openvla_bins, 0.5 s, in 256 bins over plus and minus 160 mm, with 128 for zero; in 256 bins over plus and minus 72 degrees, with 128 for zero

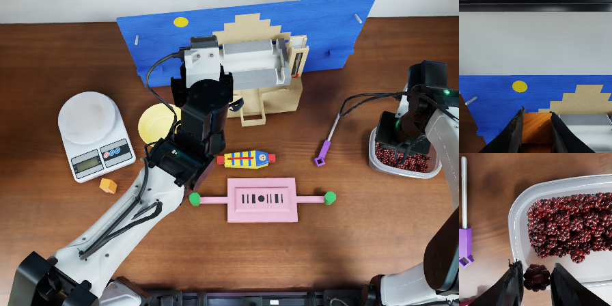R 350 -22 836, 7 21 98, 95 28 -12, 19. L -53 -177 685, -11 -86 50, 99 -11 3, 22. Camera 895, -1 -35 -94

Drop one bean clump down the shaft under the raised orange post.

128 128 128 128 128 128 34 128 128 128 128 128 128 0
